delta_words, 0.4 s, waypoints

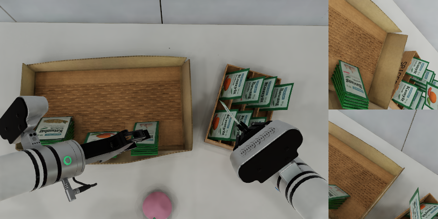R 132 670 107, -24 79 56, 78 -18 60, 2. L -74 639 80, 61 74 28, 67 -68 31, 37. Camera 863, -3 98 21, 100 3 0

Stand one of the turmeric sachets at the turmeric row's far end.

R left 70 up 1 away 24 tipaway 7 ccw 18 tipright 14 close 2 L right 52 up 14 away 49 tipnear 18 ccw 21 tipleft 5 close 9
